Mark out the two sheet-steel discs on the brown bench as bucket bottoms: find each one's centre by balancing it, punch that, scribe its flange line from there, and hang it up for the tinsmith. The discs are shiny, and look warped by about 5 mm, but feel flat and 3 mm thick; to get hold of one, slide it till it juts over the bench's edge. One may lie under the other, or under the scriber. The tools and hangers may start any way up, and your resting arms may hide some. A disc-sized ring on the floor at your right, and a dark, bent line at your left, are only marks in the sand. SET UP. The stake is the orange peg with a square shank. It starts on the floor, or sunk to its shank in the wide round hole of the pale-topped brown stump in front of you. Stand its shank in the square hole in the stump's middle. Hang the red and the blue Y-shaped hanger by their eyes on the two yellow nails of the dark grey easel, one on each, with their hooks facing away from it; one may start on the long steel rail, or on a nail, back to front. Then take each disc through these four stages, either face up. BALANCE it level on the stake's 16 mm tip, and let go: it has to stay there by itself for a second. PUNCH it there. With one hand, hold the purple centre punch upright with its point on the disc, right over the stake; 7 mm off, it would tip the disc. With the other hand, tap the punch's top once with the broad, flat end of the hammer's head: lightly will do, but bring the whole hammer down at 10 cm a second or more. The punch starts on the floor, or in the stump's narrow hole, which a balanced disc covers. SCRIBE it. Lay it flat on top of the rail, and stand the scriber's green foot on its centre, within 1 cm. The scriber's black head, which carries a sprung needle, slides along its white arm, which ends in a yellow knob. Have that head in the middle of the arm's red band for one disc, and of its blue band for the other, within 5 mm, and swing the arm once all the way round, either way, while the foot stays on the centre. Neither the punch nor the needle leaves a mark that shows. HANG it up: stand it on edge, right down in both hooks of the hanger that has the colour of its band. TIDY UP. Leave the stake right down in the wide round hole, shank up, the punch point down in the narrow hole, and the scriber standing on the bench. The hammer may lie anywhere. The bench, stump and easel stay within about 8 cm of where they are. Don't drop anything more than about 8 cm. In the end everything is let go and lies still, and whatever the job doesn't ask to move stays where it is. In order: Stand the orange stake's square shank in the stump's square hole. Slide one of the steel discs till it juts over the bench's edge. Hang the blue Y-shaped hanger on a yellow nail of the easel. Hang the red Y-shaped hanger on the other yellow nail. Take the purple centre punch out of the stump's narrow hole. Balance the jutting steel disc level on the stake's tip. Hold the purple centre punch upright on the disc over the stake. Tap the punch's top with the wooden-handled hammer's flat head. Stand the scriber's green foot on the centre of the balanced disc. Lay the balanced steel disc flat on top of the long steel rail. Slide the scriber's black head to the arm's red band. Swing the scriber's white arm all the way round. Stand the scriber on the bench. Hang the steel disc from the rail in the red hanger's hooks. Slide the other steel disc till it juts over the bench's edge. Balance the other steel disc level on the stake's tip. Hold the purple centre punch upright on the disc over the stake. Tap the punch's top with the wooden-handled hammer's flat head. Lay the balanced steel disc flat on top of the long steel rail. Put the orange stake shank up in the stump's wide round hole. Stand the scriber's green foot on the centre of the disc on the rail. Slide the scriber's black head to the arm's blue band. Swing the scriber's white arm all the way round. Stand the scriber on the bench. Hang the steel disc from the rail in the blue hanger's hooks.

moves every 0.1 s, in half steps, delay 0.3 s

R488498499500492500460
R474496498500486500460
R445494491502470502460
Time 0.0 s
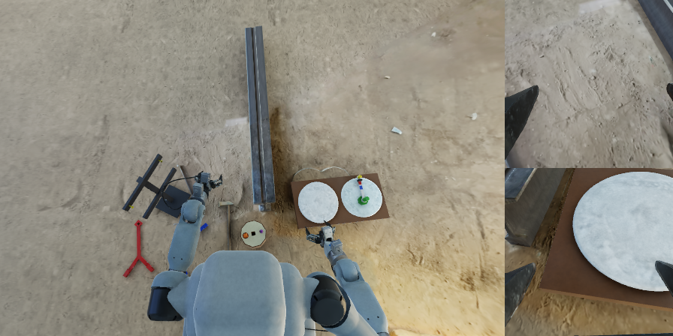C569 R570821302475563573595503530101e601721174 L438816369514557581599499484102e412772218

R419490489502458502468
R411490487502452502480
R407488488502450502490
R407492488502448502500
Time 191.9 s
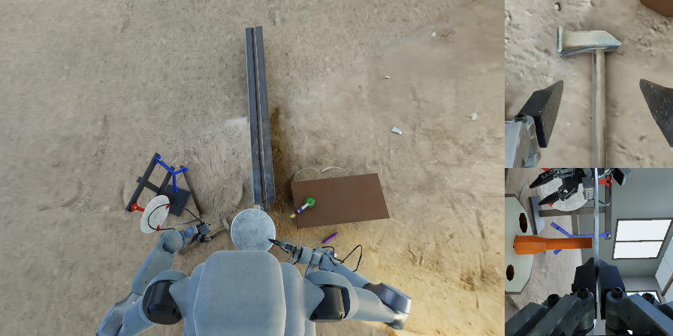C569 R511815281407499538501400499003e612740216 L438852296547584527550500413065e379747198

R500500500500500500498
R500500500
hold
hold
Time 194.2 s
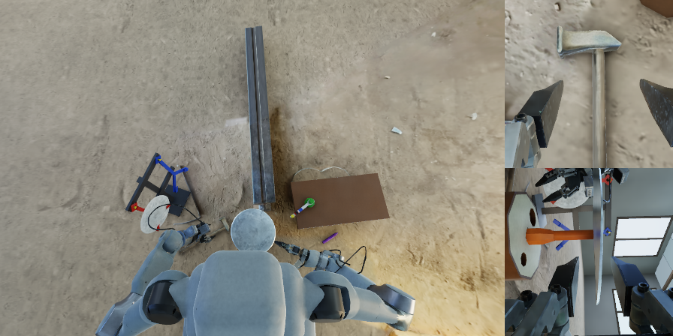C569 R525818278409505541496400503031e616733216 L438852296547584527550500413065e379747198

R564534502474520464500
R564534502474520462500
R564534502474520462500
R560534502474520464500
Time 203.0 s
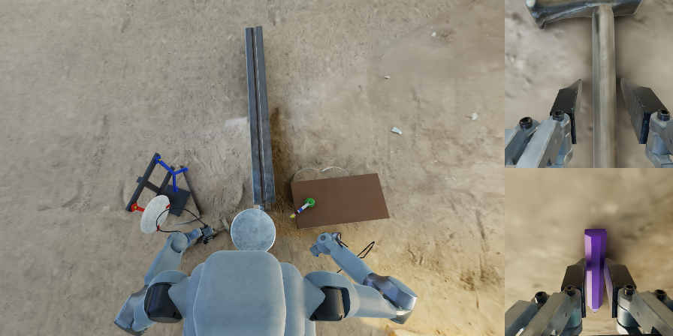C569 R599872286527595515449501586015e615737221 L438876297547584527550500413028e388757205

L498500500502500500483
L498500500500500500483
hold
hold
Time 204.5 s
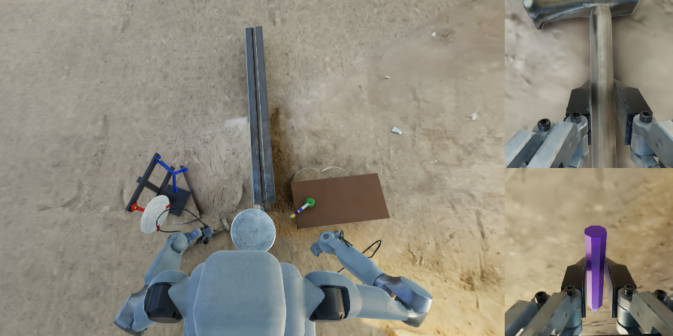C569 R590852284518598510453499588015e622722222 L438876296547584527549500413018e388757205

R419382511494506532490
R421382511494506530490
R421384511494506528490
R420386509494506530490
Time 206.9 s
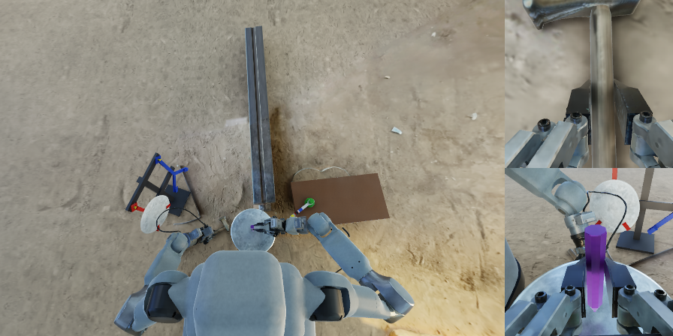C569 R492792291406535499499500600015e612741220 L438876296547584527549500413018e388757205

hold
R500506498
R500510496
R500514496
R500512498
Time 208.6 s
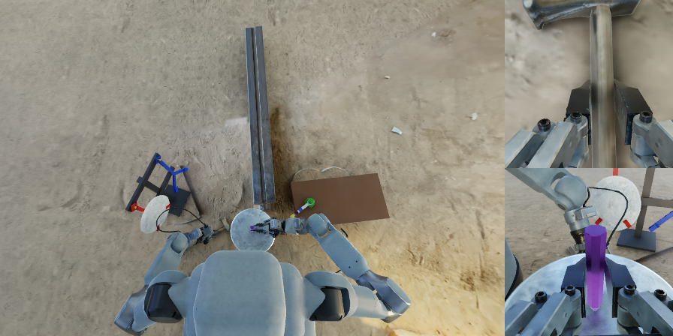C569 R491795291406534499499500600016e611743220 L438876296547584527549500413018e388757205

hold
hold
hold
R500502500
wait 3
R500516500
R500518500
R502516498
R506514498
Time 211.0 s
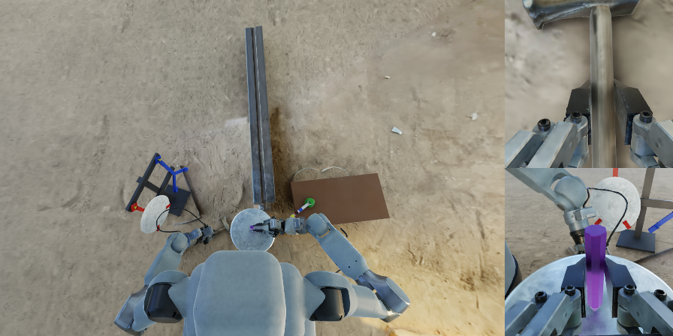C569 R491795291406534499498499600016e610743221 L438876296547584527549500413018e388757205

R502504498 L492476495
R502502500 L488444493500500496490
L488414493497500490490
L496390496487500479490
L508378500478500469490
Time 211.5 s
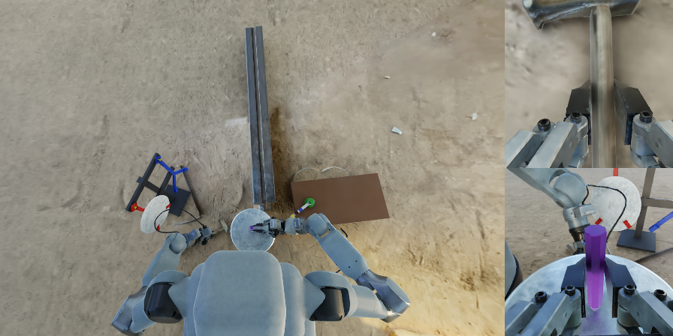C569 R491795291406534499498500600016e611743220 L436872294547584525550498413018e385754204

R502500498 L516370507476502463490
L514372505473500460490
L514372507473500460490
L514376505472500462490
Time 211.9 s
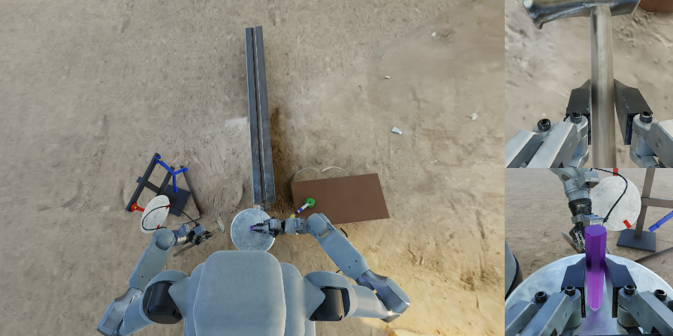C569 R491795291406534499498500600016e611743220 L436853291561578514548478415018e378748203

L524380503470500466490e463472542
R500498500 L536380502468500468490e461468545
L554384491466504470490
L569384488466504470490
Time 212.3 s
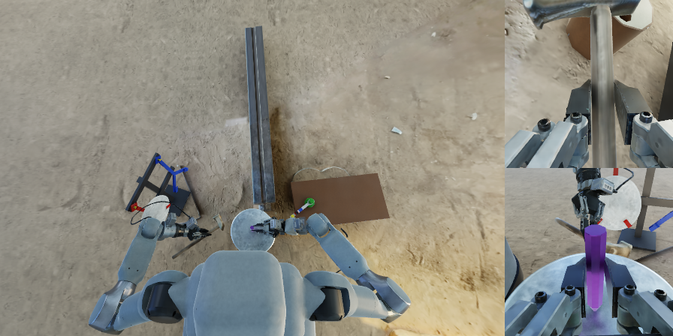C569 R491796291406535499499500600016e611743220 L440825290582557498537444426018e371744210

L581386487466504472490e482484537
L585386485466506474490e473474546
L583392477465506478490
L579396475465504478490
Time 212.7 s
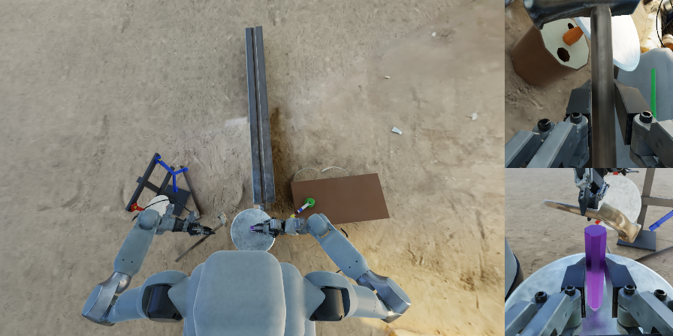C569 R491796291406535499499500600016e611743220 L452803288592537486524420444018e365738218

L566404470465506482490e449406585
L562410468465504484490e465418576
R500500500 L554412467467504484490
L552410465469502484490
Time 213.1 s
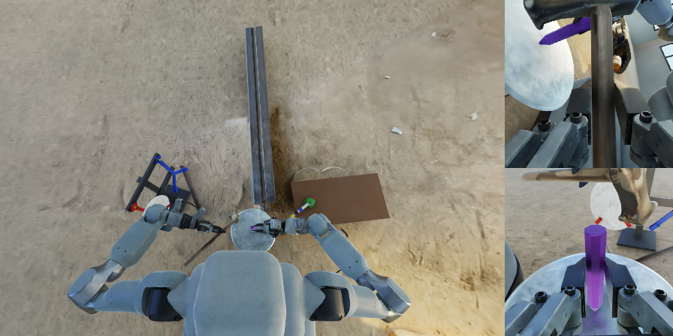C569 R491796291406535499499500600016e611742220 L465784285596521479512407464018e358728229

R500502500 L548414467469502484490
L546414469469502484490
L538428474475502488490
L533438476479502489490
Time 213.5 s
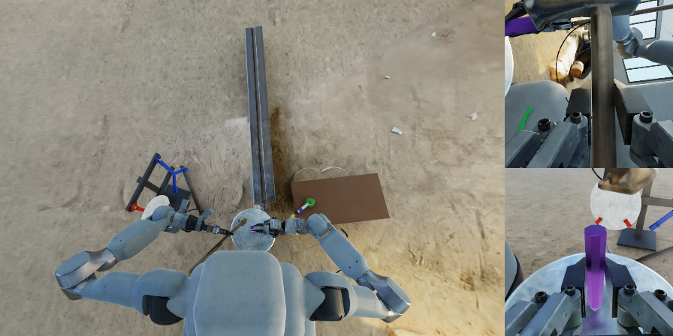C569 R491796291406535499499500600016e611742220 L474768280597505476502401488018e353714240

R500504500 L523456483485502491490
L515468487492502493490
L510480493
L508484496
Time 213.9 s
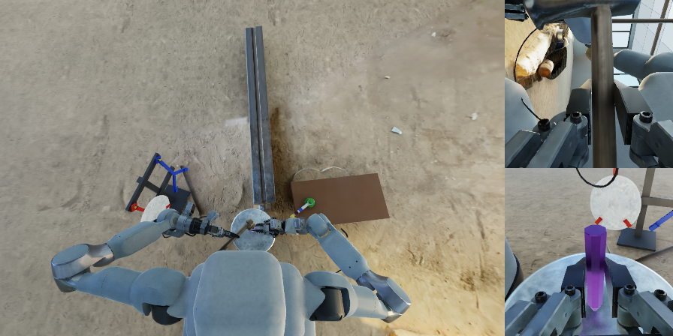C569 R491796291406535499499500600016e611743220 L481756277597494477495400505018e352708246

L506488498
L504488498
R500502500 L504488498
R500500500 L504490500
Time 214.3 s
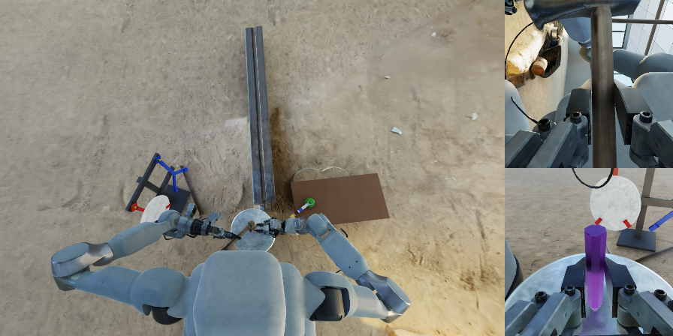C569 R491796291406534499499500600016e611743220 L482754276597492477494400508018e352707247

L502494500
hold
R502500500
R502498500
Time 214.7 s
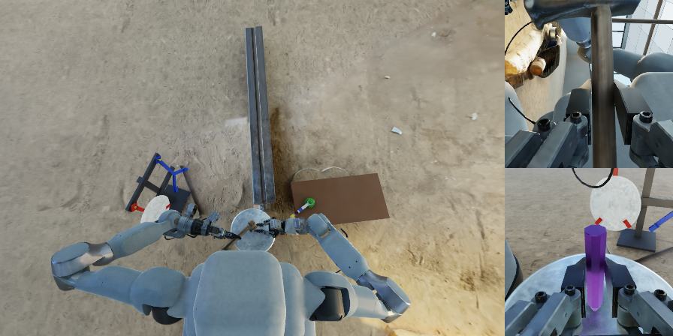C569 R491796291406534499499500600016e611743220 L482753276597491477493401508018e353707247

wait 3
R500498500 L502548506
L505596512
L501630510
L494632506
L494534504e505502514
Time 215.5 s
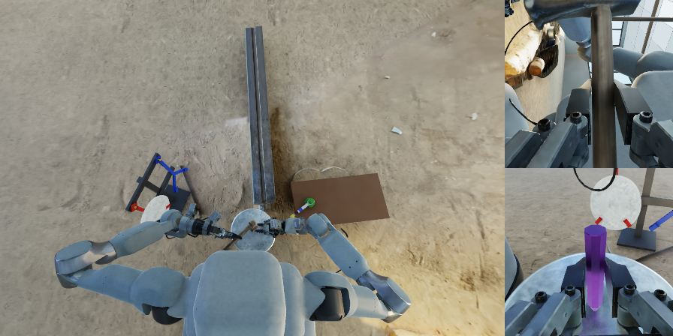C569 R491795291406535499499500600016e611742220 L484761276596490475491401507018e354711250

L496438502e479446489
L494410500
L502412496
R498500500 L502454498
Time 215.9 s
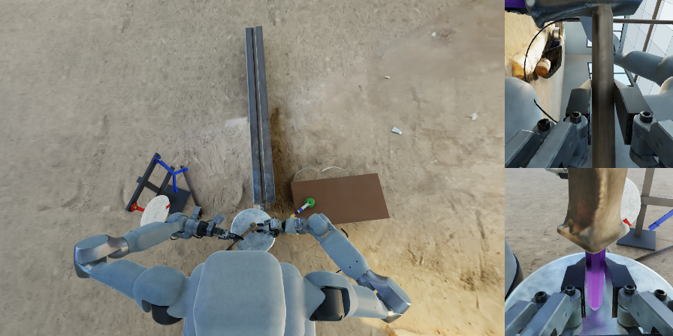C569 R491795291406535499499500600016e611742220 L483769277597492477493401508018e357717254

L500482502
R500502500
hold
R500504500
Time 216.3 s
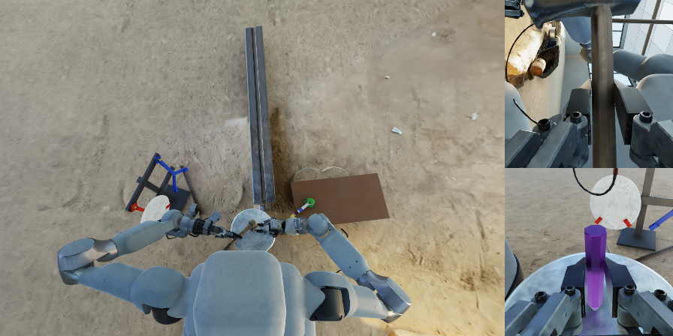C569 R491796291406535499499500600016e611742220 L483758276597490476492401508018e354709251

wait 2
R500504502
R500504502
R502504500
R502504500
hold
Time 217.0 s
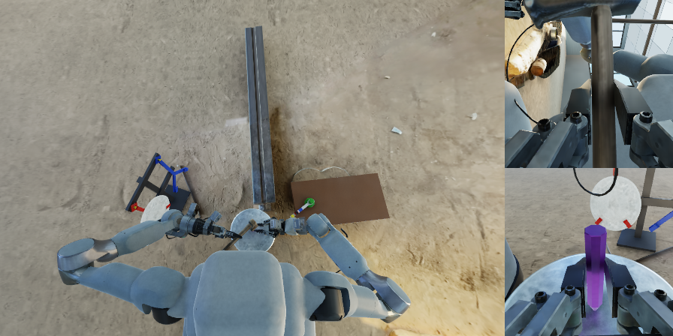C569 R491795291406534499499500600016e611743220 L483758277597491476493401508018e354709250

R502498500
R502492500
R513480509
R521466519
R553454549 Le501488512
R581448573 Le501486514
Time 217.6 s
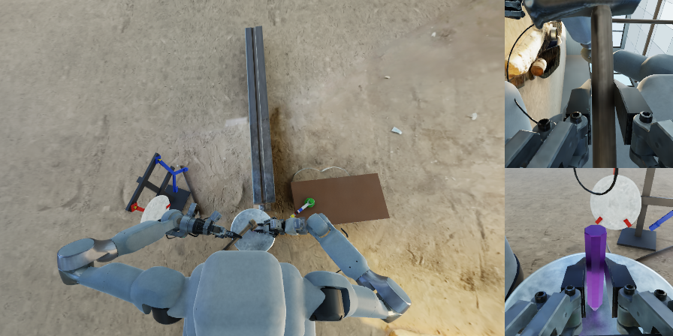C569 R492795291406535498499501600016e612741221 L483758277597491476493401508018e354709251

R598454592 L497514508504500506490
R596456592 L495530520509498509490
R581462577 L489564547517494521490
R568468566 L482588569524492531490
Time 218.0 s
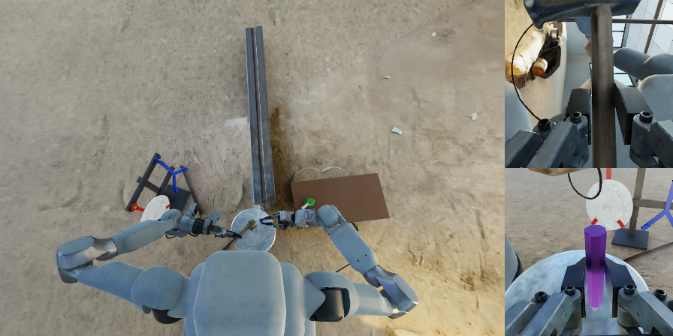C569 R504788300406535497498502600016e615737224 L483758277597492476493400507018e354708252

R545476543 L477602584528492534490
R528482532 L477604588530492534490e510498537
R511486515 L478606590530492536490e513498541
R502490508e509484509 L475606586528494536490
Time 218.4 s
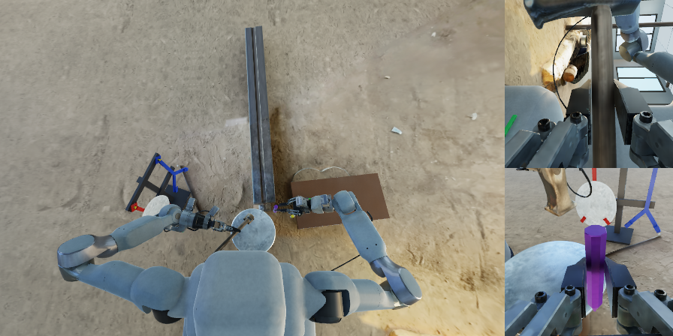C569 R520782314406535498499501600016e617735231 L480774288597514481512401492018e355708255

R498492502e511482509 L475606586528494536490
R498494502 L475606586528492536490
R496494502 L475604588530492536490
R496492502 L475602588530492534490
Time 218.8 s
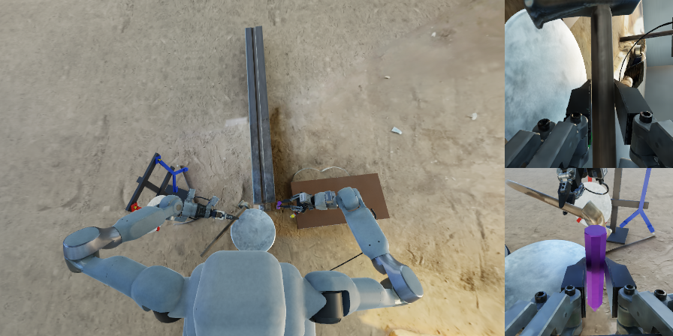C569 R522781315407535498499501600016e618733232 L476796305591541491537411474018e357710261

R498494502 L475602588530492534490
R498496500e508486507 L473606586528494536490
Re508484507 L475606584528494536490
L473606584528492536490
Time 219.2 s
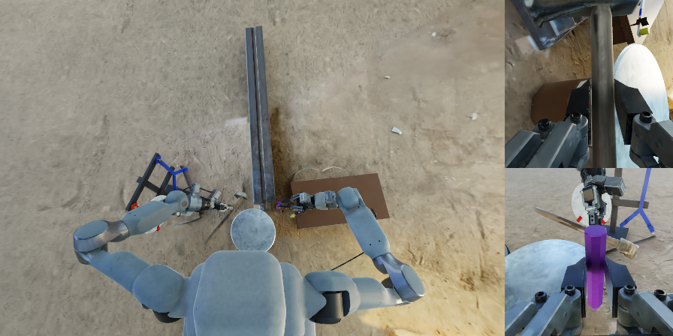C569 R522781316406535499499501600016e618732233 L472815320580560505557427461018e361713266

L471606580528492536490
L471608582528494536490e548556531
L471608584528494538490e556562531
L469604588530492536490
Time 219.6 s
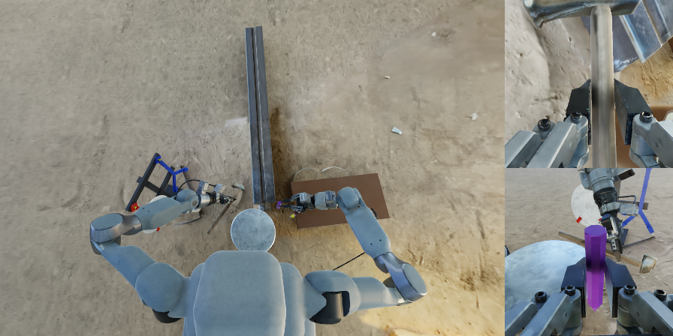C569 R521780316406535499499500600016e619731233 L467838339559577525576456452018e369723275

Re506486508 L473594578526494530490
Re506486508 L472590566522496529490
L474568540513498519490
L481546523507500510490
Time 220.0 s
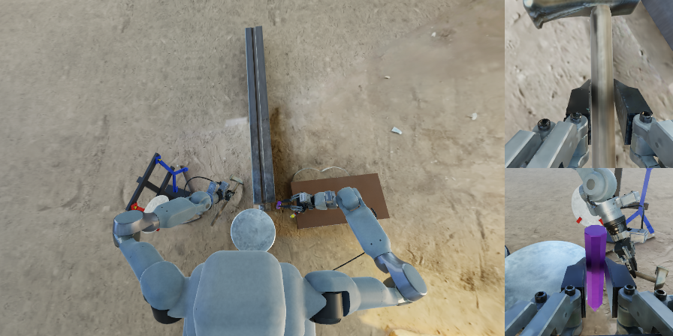C569 R521780316406535499499500600016e619730234 L463858355540582542585484451018e380734280

L483526515504502506490
L487514515504502504490e510510499
L491502513e504504500
L493496514
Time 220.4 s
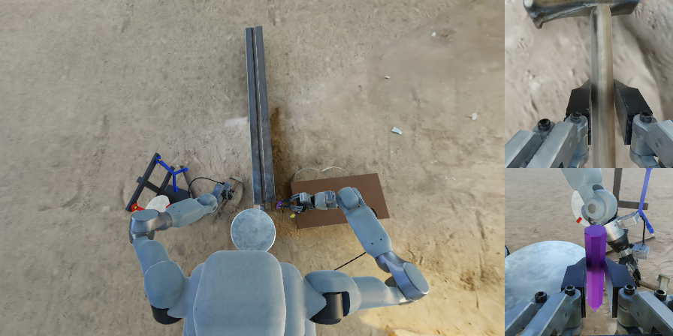C569 R521780316406535499499500600016e620729234 L461869358533583546587492451018e388741282

L493492516
L493492516
L493494516
L495494514
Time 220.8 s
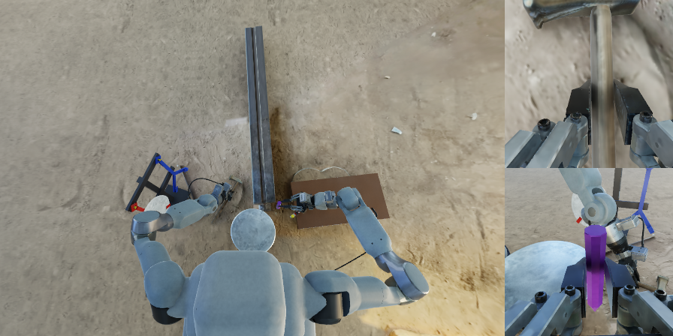C569 R521780316406535499499500600016e620729234 L461871358533583546587492451018e389742281

L497496508
L500498504
hold
hold
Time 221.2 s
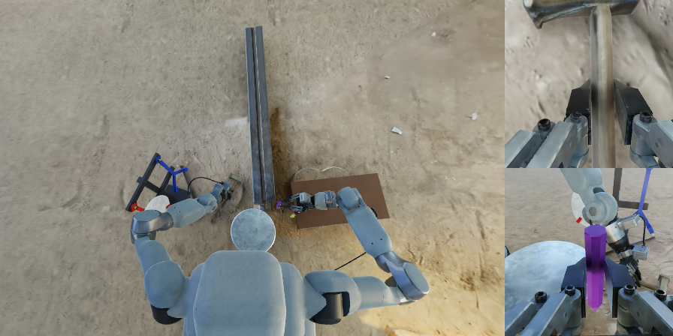C569 R521780316406535499499500600016e620729234 L460870359532582547587494451018e389742282

hold
hold
hold
L500504500
